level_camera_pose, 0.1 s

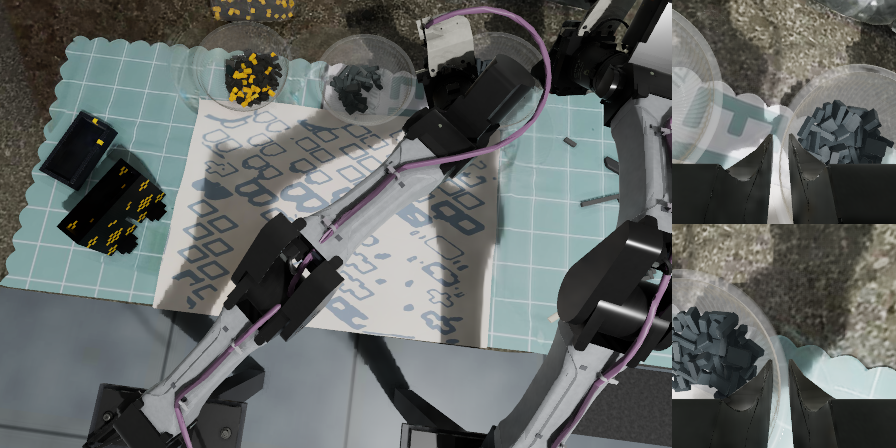R 329 683 418, -24 64 73, 97 19 16, 11. L 176 681 397, 0 45 89, 94 -29 15, 11. Camera 771, 0 97 23, 100 0 0
R582671354476564573597519516011 L544670349500545589594471515011

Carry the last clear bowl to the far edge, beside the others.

R582677353474566570596522516000 L544677348500549587595473515000
